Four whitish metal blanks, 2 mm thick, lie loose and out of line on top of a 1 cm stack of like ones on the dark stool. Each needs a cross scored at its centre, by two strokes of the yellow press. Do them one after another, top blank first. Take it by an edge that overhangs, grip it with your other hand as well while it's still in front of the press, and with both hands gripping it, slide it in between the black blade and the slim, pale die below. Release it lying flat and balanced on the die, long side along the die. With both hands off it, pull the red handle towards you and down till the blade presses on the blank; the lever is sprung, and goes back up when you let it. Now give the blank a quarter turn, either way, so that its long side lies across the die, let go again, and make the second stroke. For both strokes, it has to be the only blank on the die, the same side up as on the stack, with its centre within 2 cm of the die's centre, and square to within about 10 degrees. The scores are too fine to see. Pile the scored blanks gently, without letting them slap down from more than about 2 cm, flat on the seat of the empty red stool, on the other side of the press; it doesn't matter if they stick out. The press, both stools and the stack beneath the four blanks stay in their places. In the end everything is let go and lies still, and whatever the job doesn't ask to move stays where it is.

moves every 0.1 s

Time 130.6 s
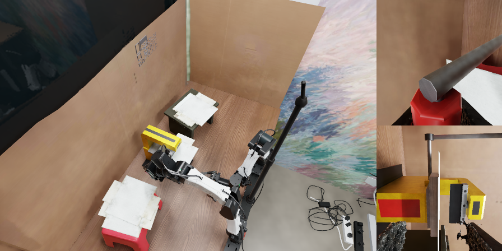C552 R519794389406500534500400500054 L451759380432564535557577471029

L498501505
L499500504
L500499503
L500499502
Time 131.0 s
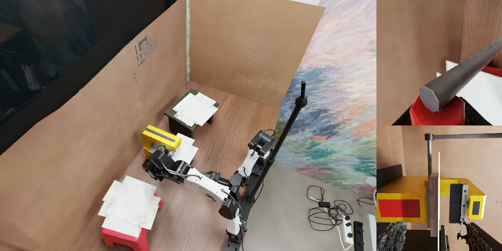C552 R519794389406500534500400500054 L451759381432565535558576472029

L500498502
hold
hold
L501498499
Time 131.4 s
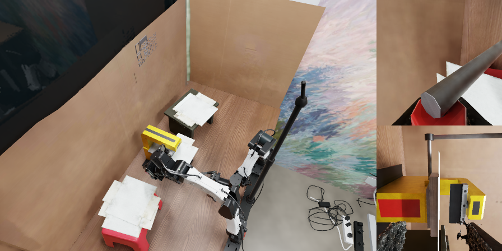C552 R519794389406500534500400500054 L450759381432565535558576472029

L501498499
L501498499
L501498499
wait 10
L507500496500501501500
L513502493500501502500
L526508487501501503500
L535513483501501503500
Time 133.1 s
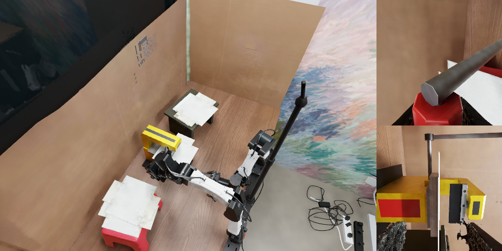C552 R519794389406500534500400500054 L455759379429560537554580474029

L530516485
L529520485499500500500
L529527485500500501500
L533533484499500500500
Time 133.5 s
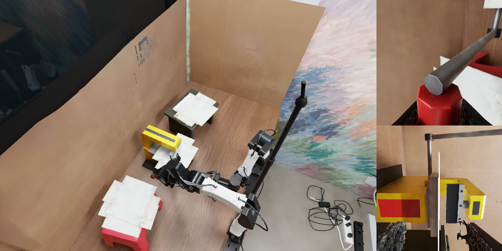C552 R519794389406500534500400500054 L464762374426555539550584477029

L533537484499500500500
L532540485499500500500
L529539486498500499500
L527542487498499499500
